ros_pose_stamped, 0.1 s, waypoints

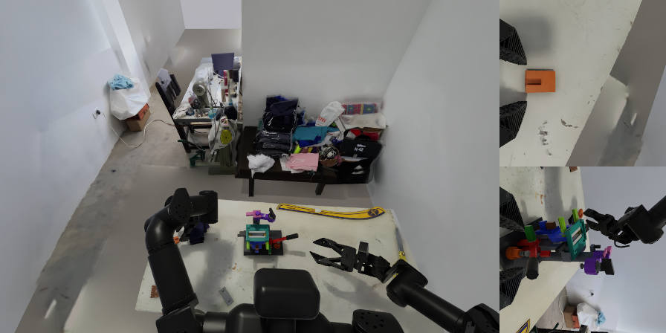R 348 -172 168, 35 89 -28, 93 -37 -1, 44. L 414 434 38, -24 44 -86, 87 49 0, 44. Camera -62 75 1182, 63 3 -77, 7 -100 1
right_pose: {position: {x: 0.3479, y: -0.1723, z: 0.1680}, orientation: {x: -0.664, y: -0.446, z: -0.496, w: 0.340}}
right_gripper: {position: 0.0436}
left_pose: {position: {x: 0.4136, y: 0.4343, z: 0.0377}, orientation: {x: -0.489, y: -0.832, z: -0.134, w: 0.223}}
left_gripper: {position: 0.0444}

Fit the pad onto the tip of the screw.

right_pose: {position: {x: 0.3477, y: -0.1722, z: 0.1680}, orientation: {x: -0.663, y: -0.444, z: -0.498, w: 0.339}}
left_pose: {position: {x: 0.4056, y: 0.4445, z: 0.0172}, orientation: {x: -0.489, y: -0.833, z: -0.133, w: 0.223}}
left_gripper: {position: 0.0456}
